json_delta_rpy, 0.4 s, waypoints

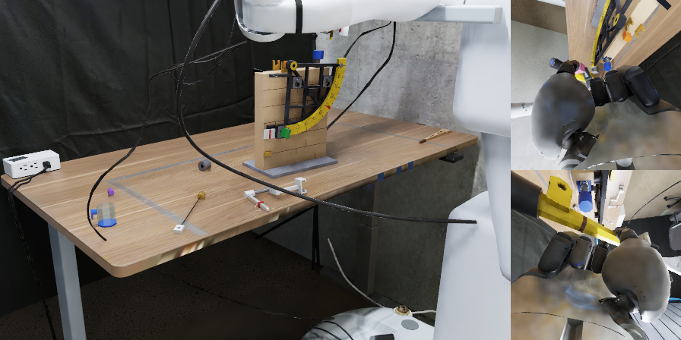R 456 -73 414, -19 37 -91, -69 -71 -14, 18, tips -77 -150 221, -76 -177 223, -38 -138 130, -17 -140 127, 0 -149 119. L 394 29 437, -24 -16 -96, 77 -63 -8, 10, tips -51 160 215, -52 180 217, -22 149 125, -2 151 121, 15 158 110. Camera -520 1135 496, 69 -64 -32, -68 -73 0

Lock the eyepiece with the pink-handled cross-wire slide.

{"right": {"position": {"x": 0.2, "y": 0.1, "z": -0.4}, "rotation": {"roll": -0.2, "pitch": 0.1, "yaw": 0.0}, "grip": 0.00, "thumb": {"thumb_x": -0.4, "thumb_y": 0.9, "thumb_z": 0.4}, "index": {"index_x": 0.0, "index_y": 0.1, "index_z": 0.0}}, "left": {"position": {"x": 0.4, "y": 0.7, "z": -0.1}, "rotation": {"roll": 0.2, "pitch": 0.5, "yaw": -0.2}, "grip": 0.32, "thumb": {"thumb_x": -4.6, "thumb_y": -8.3, "thumb_z": 3.2}, "index": {"index_x": -2.7, "index_y": 7.2, "index_z": 2.1}, "little": {"little_x": 0.0, "little_y": 0.1, "little_z": -0.1}}}
